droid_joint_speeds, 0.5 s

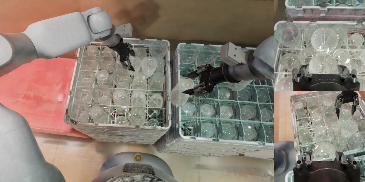R joints -77 -39 50 113 80 -25 -52, 394 -151 994, 10 49 -87, 98 -21 0, 59. L joints 124 64 -75 -77 -72 19 49, 557 53 842, 1 -42 -91, -100 -3 0, 75. Camera 124 6 1590, 36 3 -93, 8 -100 0

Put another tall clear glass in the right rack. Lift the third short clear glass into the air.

[-0.17, 0.09, -0.21, -0.65, -0.26, 0.28, -0.36, 0.82, 0.00, 0.00, 0.00, 0.00, 0.00, 0.00, 0.00, 0.66]
